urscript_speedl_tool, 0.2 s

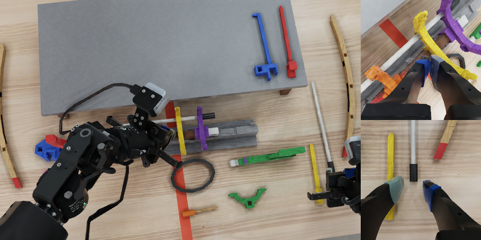R 297 794 110, -6 88 47, 99 0 11, 26. L -18 755 177, 57 77 29, 75 -35 -56, 0. Camera 824, 0 97 26, 100 0 0

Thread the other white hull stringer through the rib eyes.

speedl(in_tool([-0.006, 0.007, 0.025, 0.00, 0.00, 0.00]), a=5) # right
rq_move(190) # right
speedl(in_tool([0.000, 0.000, 0.000, 0.00, 0.00, 0.00]), a=5) # left
rq_move(255) # left
